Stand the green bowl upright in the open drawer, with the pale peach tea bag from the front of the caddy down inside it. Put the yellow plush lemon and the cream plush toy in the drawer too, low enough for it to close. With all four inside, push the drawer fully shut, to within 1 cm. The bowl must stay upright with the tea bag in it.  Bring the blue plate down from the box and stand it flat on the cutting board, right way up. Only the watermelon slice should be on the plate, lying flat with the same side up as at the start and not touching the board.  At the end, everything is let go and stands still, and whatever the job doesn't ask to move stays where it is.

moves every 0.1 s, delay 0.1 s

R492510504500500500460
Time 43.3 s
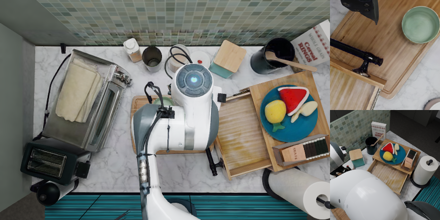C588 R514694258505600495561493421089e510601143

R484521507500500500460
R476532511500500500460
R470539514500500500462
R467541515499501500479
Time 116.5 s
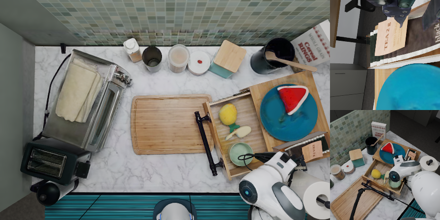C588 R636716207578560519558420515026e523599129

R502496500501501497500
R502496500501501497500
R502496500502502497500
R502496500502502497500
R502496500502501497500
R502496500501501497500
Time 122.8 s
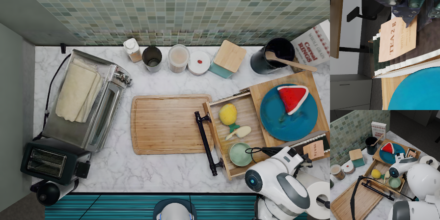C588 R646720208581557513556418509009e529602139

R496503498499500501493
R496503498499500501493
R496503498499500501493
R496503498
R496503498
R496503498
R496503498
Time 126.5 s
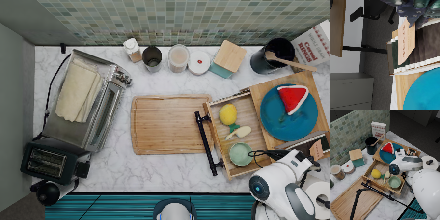C588 R643706208580558514557418509001e523599129

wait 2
R502500499
R502500499
R487498497
R473496495
R459493493
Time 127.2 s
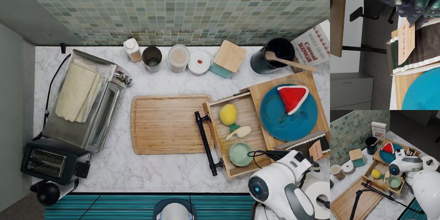C588 R642707207580558514557419509001e522599128

R451490491
R448488489
R460489489
R460490489
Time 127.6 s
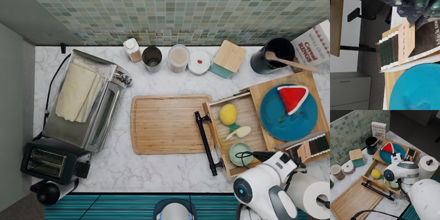C588 R629706206580558514558419509001e515598120

R460491489498501500499
R455491490
R464491492
R463493492498500503499
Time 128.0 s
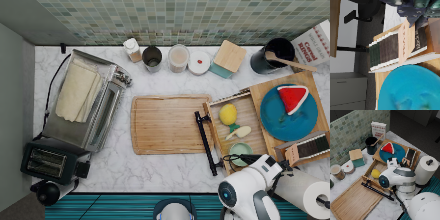C588 R617705204579560514559420510001e509599111

R461496490497501507499
R457498490496500510499
R467495493497500507499
R465497493497500508499
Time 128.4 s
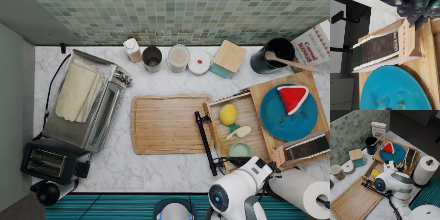C588 R605706202573567512566426512001e505601102

R463500492496500511499
R460502492495500513499
R459506493495500513499
R460511493496500513499
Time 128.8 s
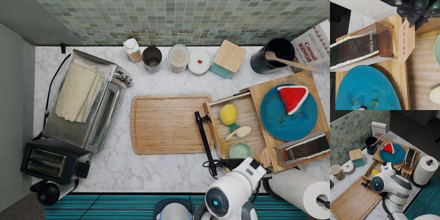C588 R593708199563577509575436515001e504603095

R461517493496500514499
R472526494497500510499
R483534496498500507499
R491540497499501504499
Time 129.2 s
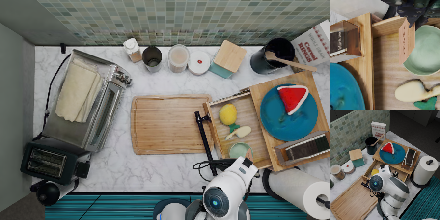C588 R581715197552585506583447519001e506604092

R497533502
R504536506
R512536508
R516537508500502497499
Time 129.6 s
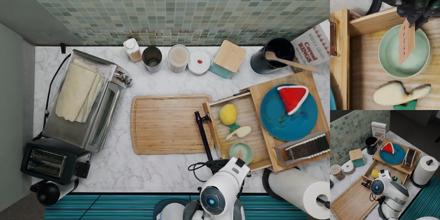C588 R576725195548587506585452520001e507603095

R516530507
R517527507
R518522508e516492540
R519519510501502498499e516493537
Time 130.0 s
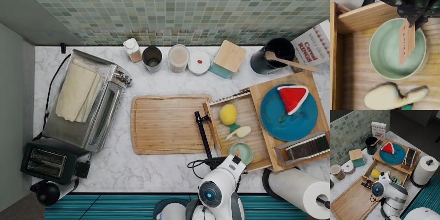C588 R577734195548587505585452520001e509600103

R519516510
R518514512
R516510512501501497499
R514509512501501497499
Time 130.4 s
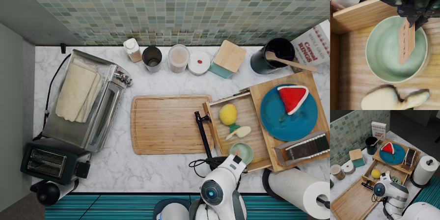C588 R578738194548588505586452519001e512599108

R513510511501501497499
R513511511
R514512511
R514510510
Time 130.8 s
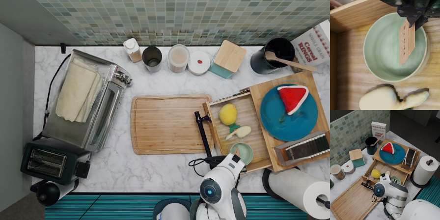C588 R578740195548587506585452519001e513599111

R514507510
R514505510
R514503510
R514502509501501498515
